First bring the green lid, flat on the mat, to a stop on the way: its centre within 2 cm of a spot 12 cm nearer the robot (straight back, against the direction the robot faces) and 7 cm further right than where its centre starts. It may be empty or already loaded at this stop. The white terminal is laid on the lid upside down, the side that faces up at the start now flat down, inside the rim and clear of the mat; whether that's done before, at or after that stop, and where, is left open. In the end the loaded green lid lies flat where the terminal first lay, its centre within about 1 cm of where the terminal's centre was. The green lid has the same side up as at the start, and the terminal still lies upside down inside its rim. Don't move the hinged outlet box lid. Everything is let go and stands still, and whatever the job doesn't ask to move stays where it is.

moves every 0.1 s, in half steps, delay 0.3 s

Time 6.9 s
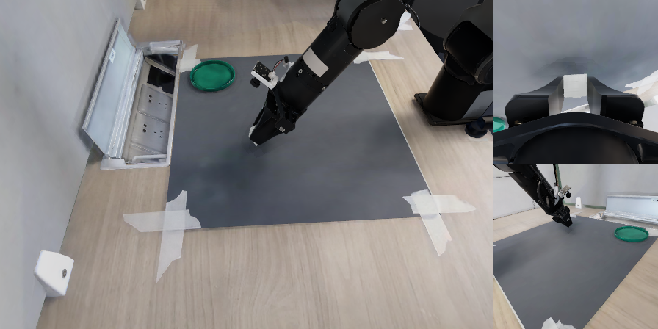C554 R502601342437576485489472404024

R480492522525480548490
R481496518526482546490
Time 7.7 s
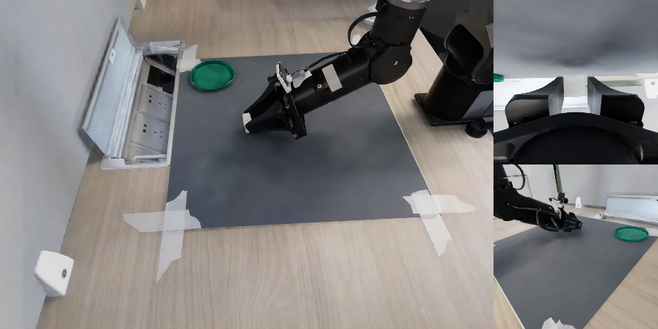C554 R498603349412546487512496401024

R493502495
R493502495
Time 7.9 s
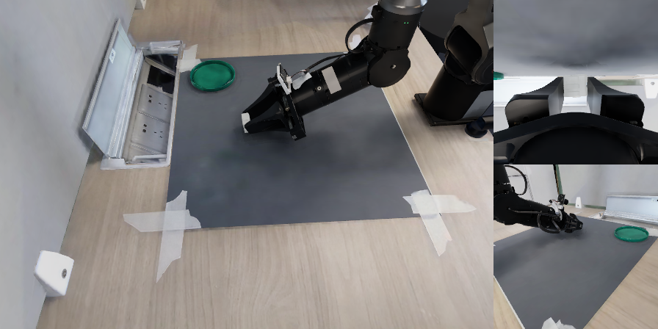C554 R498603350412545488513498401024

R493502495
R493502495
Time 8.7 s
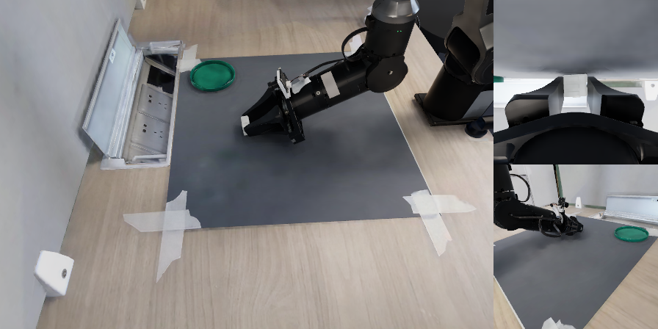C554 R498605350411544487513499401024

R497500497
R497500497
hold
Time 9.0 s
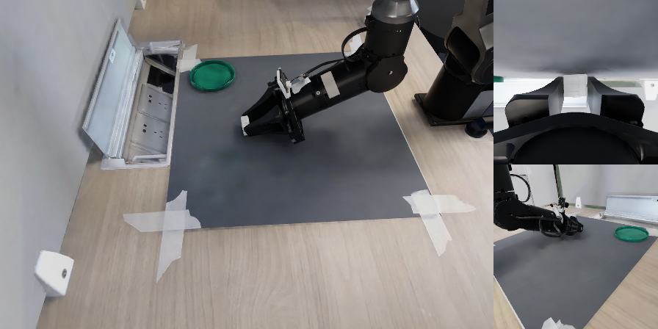C554 R497605350411543487514499401024

hold
hold
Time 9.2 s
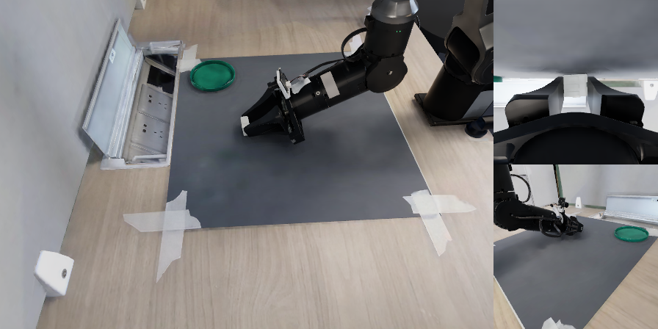C554 R497605350411543487514499401024

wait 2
R500500500501500498522
R500500500501500498522
R500500500500500500516
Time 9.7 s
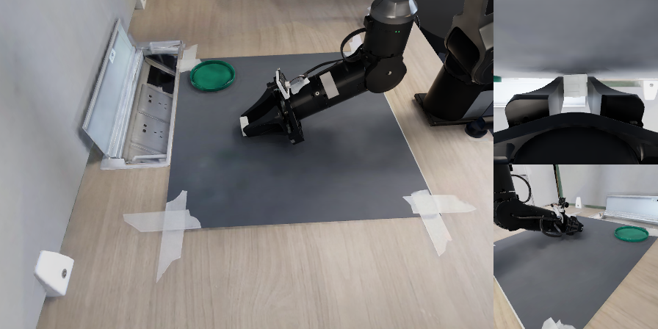C554 R497605350411543487514499401024

R498494499
R496492500
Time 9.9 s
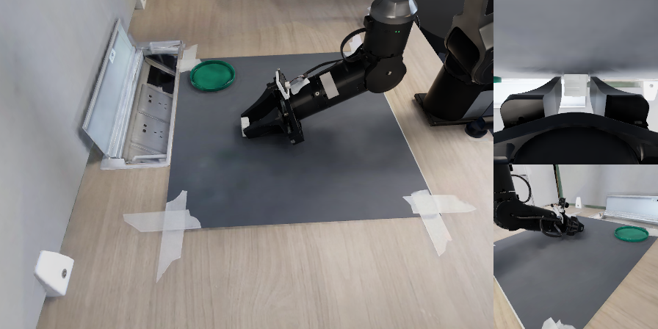C554 R497606350411544487514499401037

R496494500
R497494501
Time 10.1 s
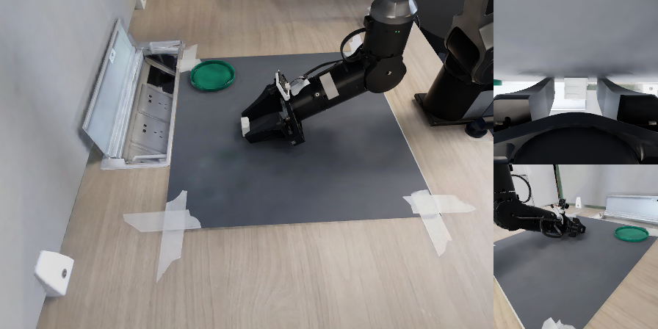C554 R498606350412545487514499401045

R498494499500500489500
R498494499502500475500
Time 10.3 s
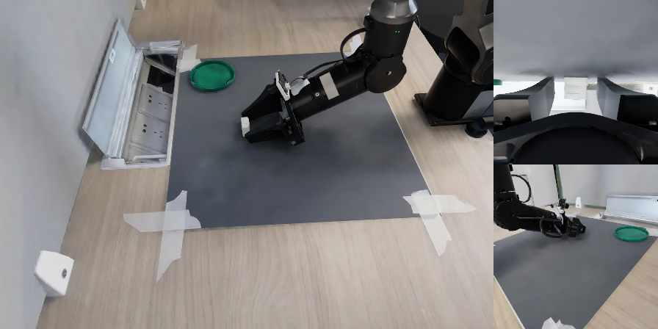C554 R497606350412545487514499401045

R501498498504500460500
R504504500505500452500
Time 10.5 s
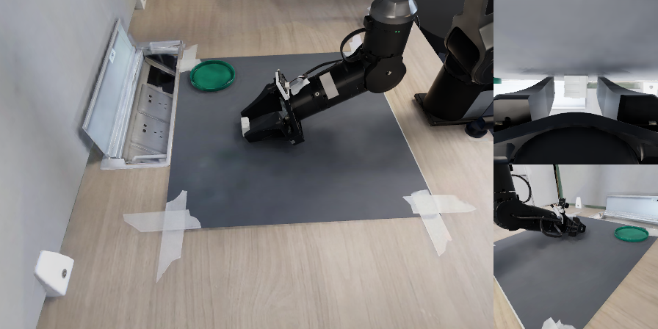C554 R497605350411544487514499401045

R508508501505500448500
R510508502505500448500
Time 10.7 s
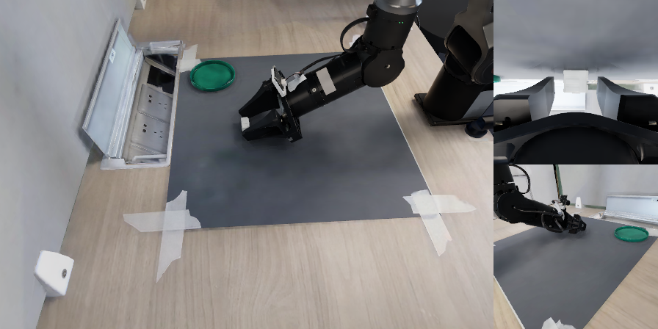C554 R496604350414549487514499401045

R510508502505500448500
R510506502507502449500
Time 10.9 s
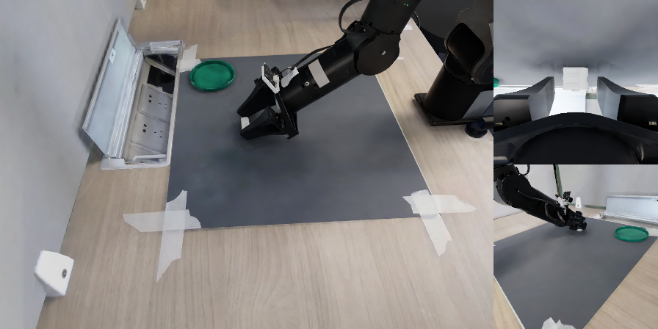C554 R496604349421560488514498401045

R510506502506502450500
R510504502506502450500
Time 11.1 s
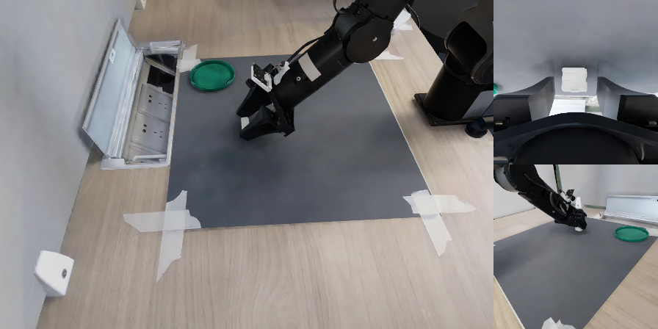C554 R496604349430570488515498401045

R510506502505504448500
R512510503506502446500
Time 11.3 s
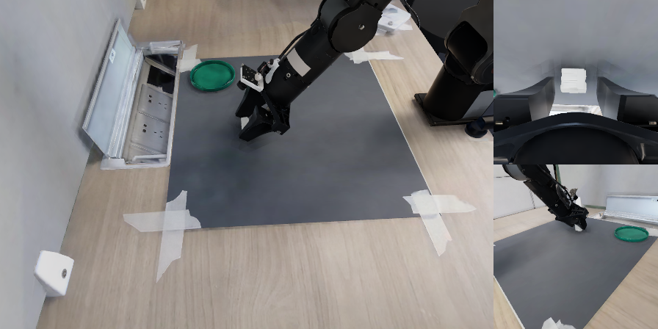C554 R495604349440579489515498401045

R516512503504504445500
R517512501504504445500
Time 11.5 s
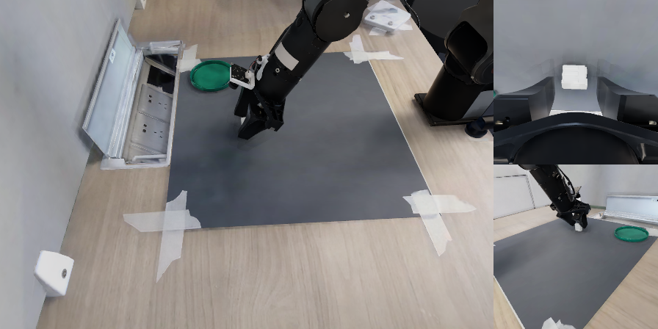C554 R495604349449586491514498401045

R518512499504502445500
R518510499506502446500
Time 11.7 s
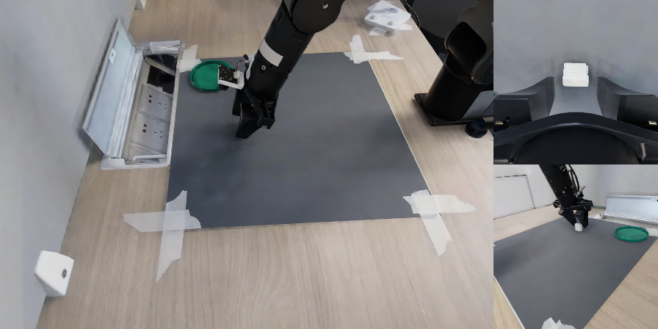C554 R494604349461592492514498401045

R520510500506502446500
R520508500504502445500
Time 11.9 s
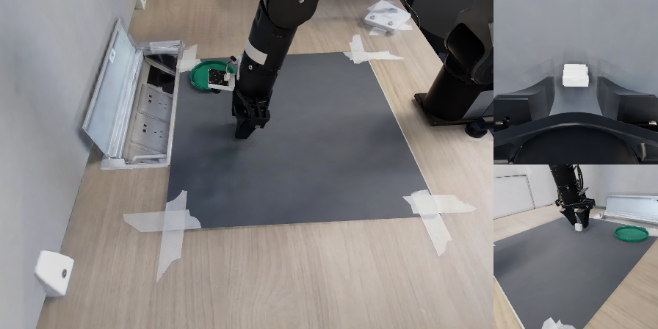C554 R494604349474596494513497401045

R520508500505502448500
R522506499504502450500
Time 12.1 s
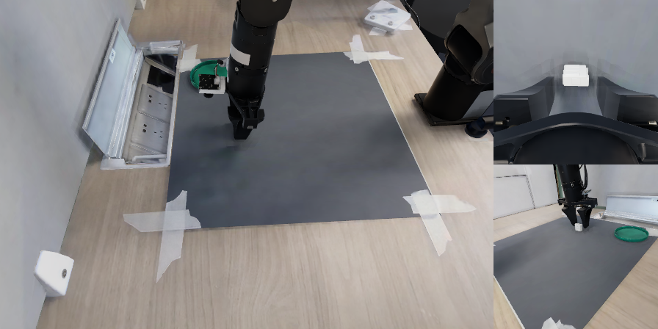C554 R494605349486599496512497401045

R520504498501502466500
R520502500500502478500
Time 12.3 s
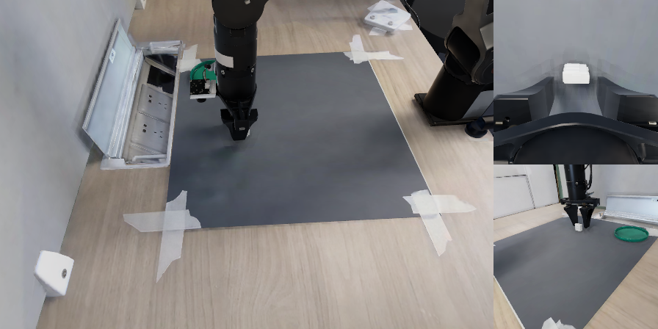C554 R493605349499600497512497401045

R516500498498502488500
R514500497499502491500
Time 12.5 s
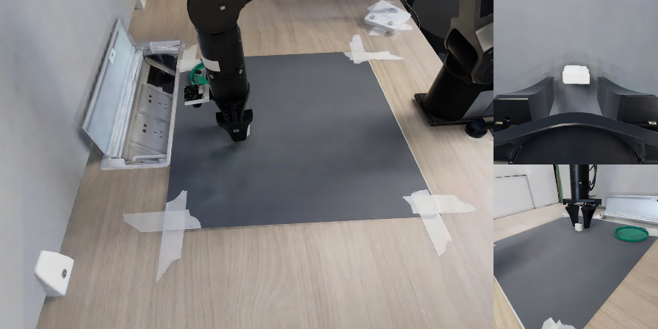C554 R494606349510599499511497401045

R512500497499500493500
R512500498499500493500
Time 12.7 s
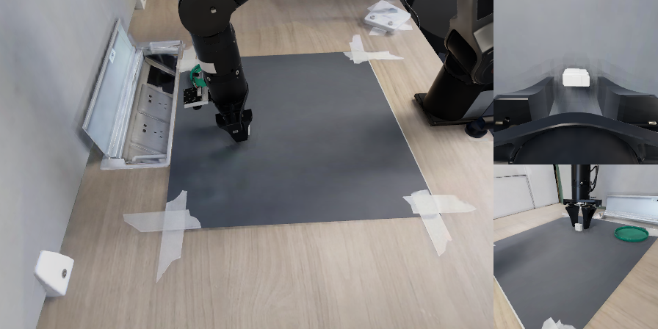C554 R494606349514599499511497401045

R510500498
R507500499
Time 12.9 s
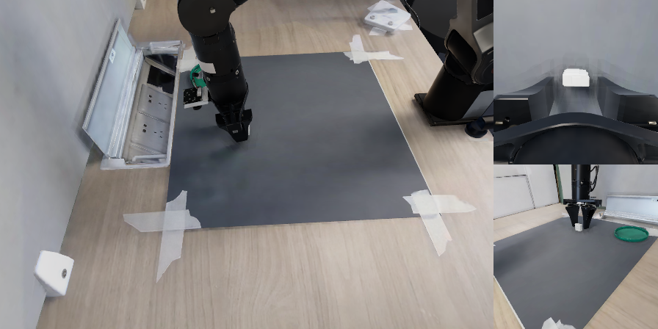C554 R494606349515599499511497401045

hold
hold
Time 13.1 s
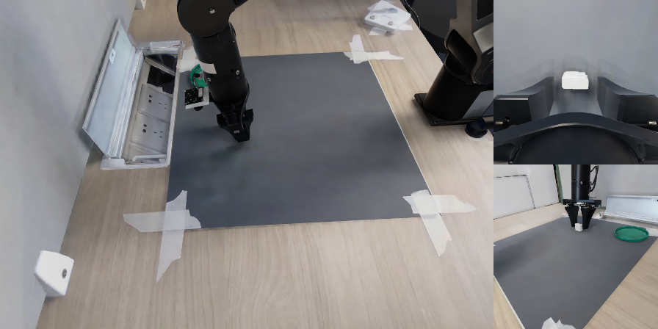C554 R495606349516599499511497401045

hold
hold
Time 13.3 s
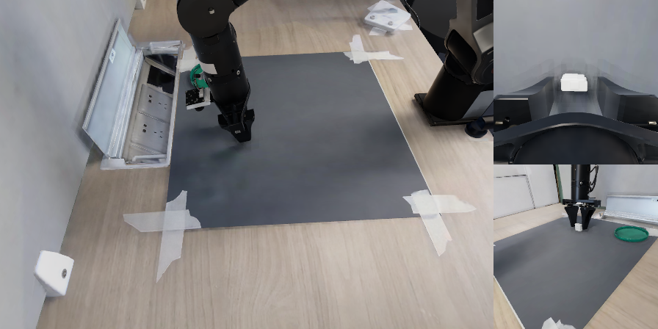C554 R496606349517598498511496401045

R500500500500500500467
R500500500500500500467
R500500500500500500479
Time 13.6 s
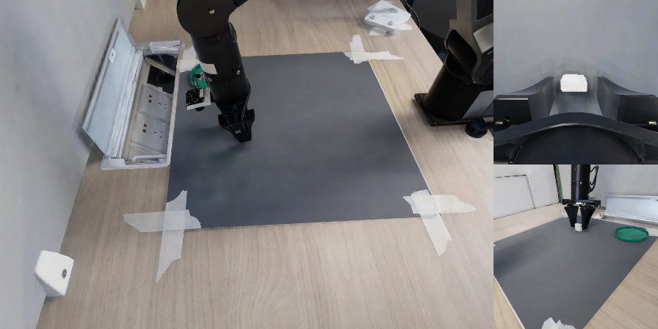C554 R496606349517598498511496401045

R500500500500500500489
R500500500500500500489
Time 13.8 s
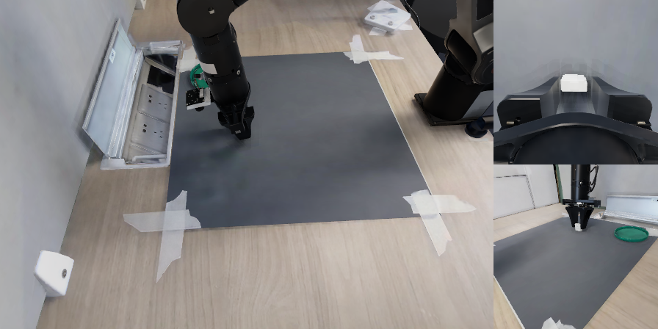C554 R496606349517598498511496401029

R500500500500500500489
R498486506500502506490
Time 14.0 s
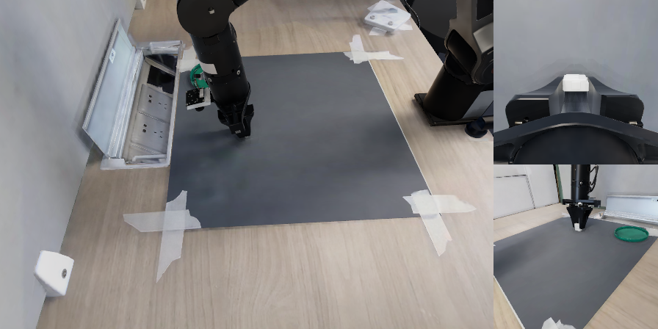C554 R496606349517598498511496401024

R495472511498504514490
R490466519498506530490
R484466528497510542490
R478472532497510549490
R475476533497512553490
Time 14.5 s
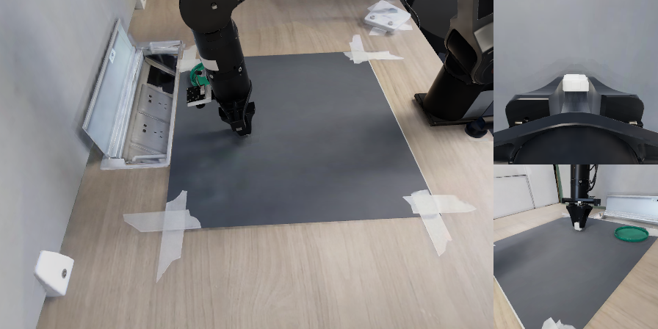C554 R496604350515599498510496401024

R474478535497512553490
R473478538499512554490
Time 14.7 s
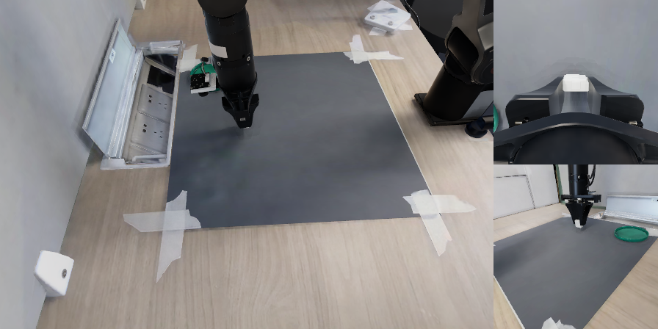C554 R496602352505600497508496400024

R469478543499512554490
R470478546501514555490
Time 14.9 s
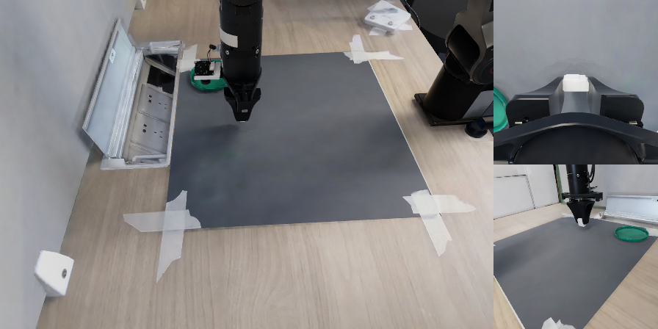C554 R495600354492600496506496400024

R468478549501514555490
R467478551503514555490
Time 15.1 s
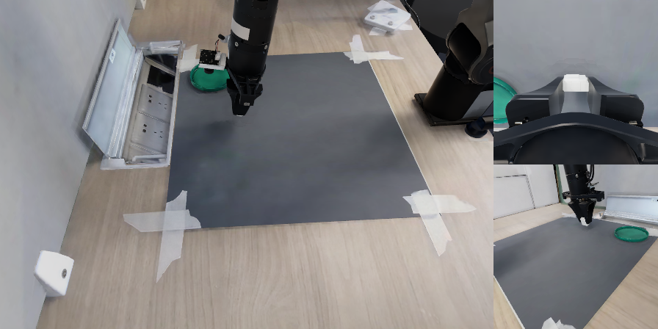C554 R494599357479598496504496400024

R466478555503516554490
R465478557505516554490
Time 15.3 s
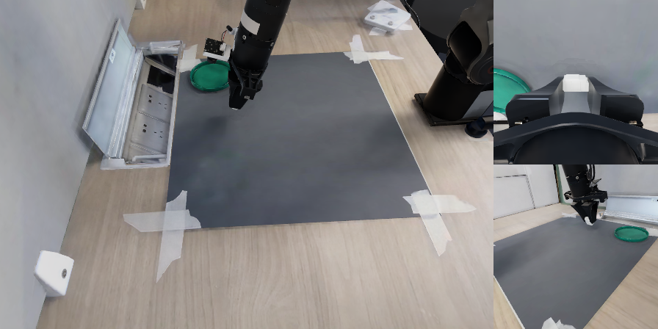C554 R492599360466594497501496400024

R466480559505516554490
R465480561507516555490
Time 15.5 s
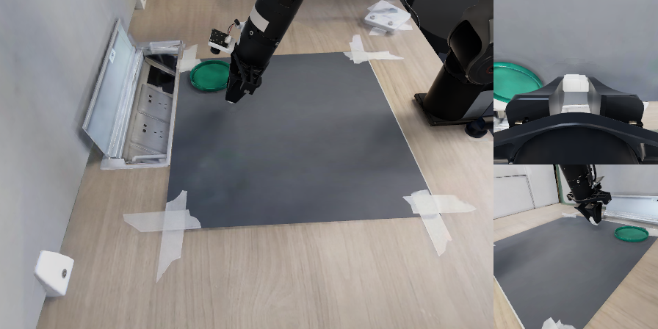C554 R491598364454589498497497400024

R465482561509514556490
R466488564510514554490
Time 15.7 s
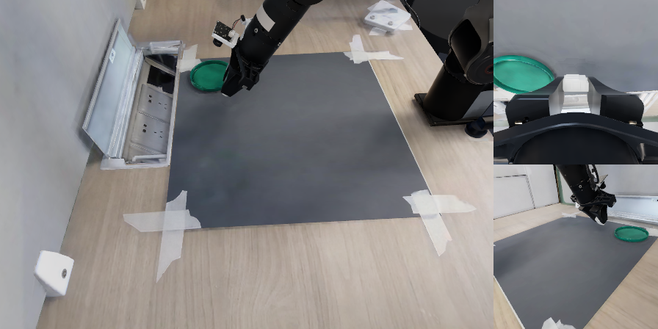C554 R489598369443582502493497400024

R472498562510514552490
R475500554509512550490
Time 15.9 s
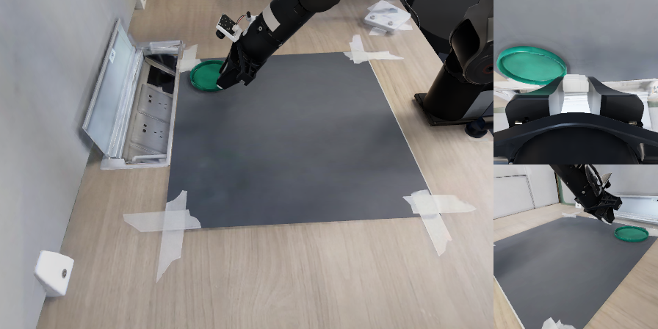C554 R486597373432573505489497401024

R482496538508508538490
R485498531506506531490
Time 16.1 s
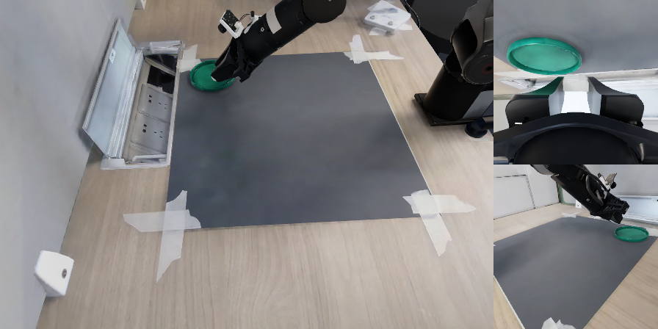C554 R484598378423563510485498401024

R488502523504504526490
R491506522505504524490
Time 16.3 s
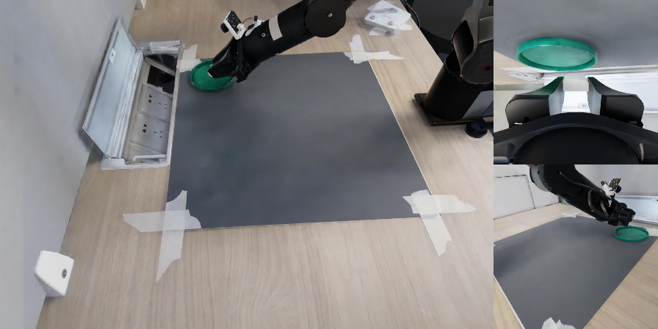C554 R482599383417554515482499402024

R495502513504502517490
R497500507502502512490
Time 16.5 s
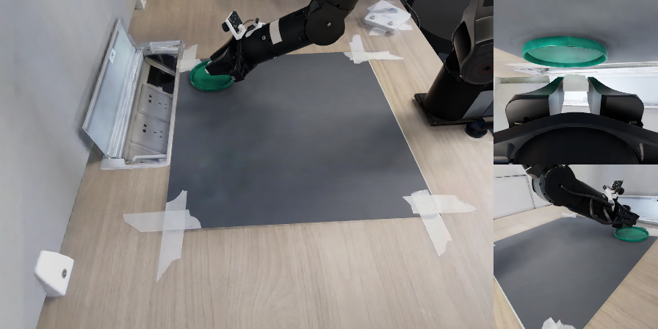C554 R481599385414548517480499402024

R498504506
R498508506498502504490
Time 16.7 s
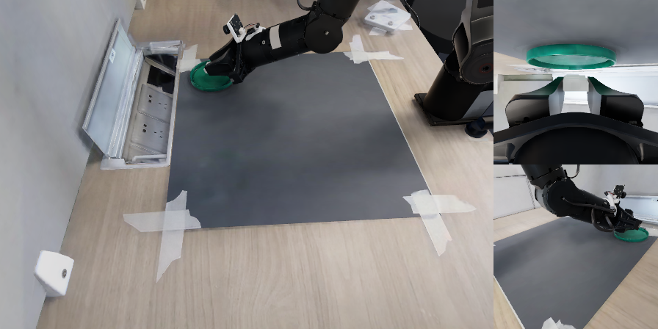C554 R481601387412543519479499402024

R498508506
R498504506
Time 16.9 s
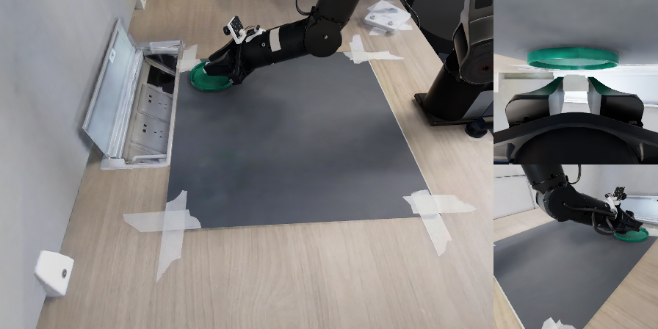C554 R480601387411542519479500402024

R496498505
R496496505501500507490
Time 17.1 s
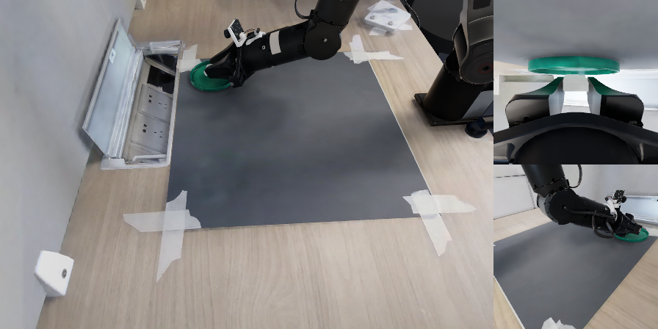C554 R481603387412543519479500402024

R496496505
R496496505
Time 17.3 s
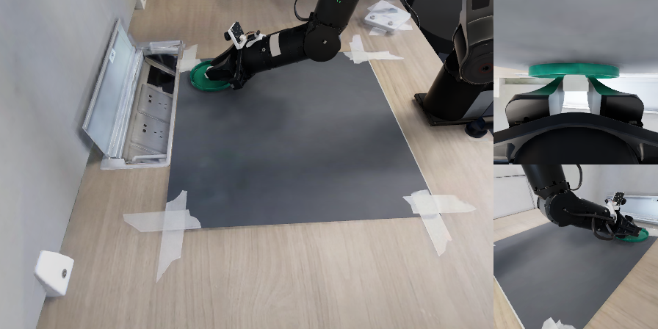C554 R481604387412543519479500402024

R497496503
R498496504
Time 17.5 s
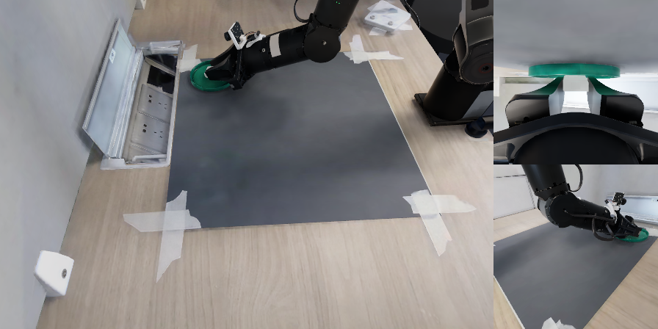C554 R480604387411542519478500402024

R499496502
R497496501
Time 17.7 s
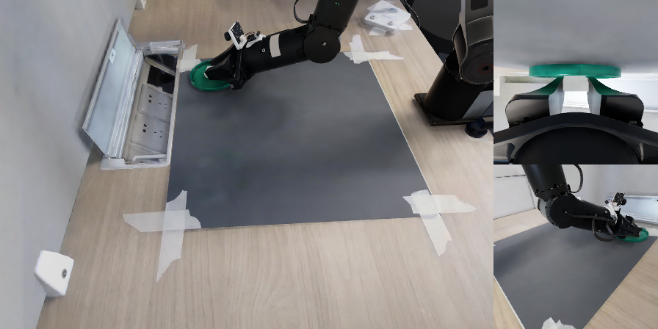C554 R480604387411541520478500402024

hold
hold
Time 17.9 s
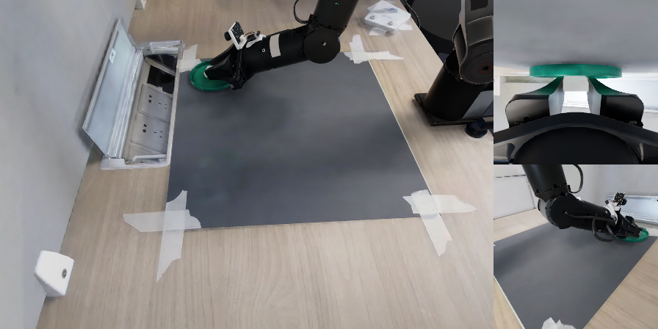C554 R480604388411541520478500402024

hold
hold
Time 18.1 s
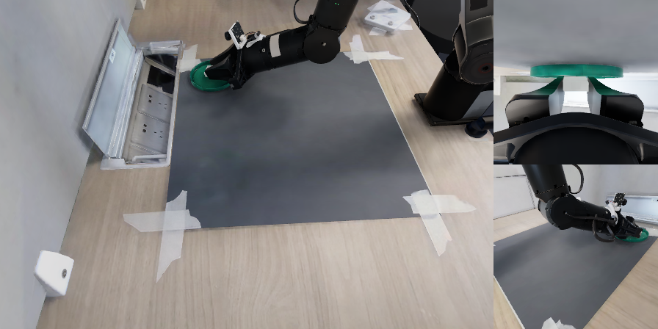C554 R480604388411541520478500402024

hold
R500498500500500500519
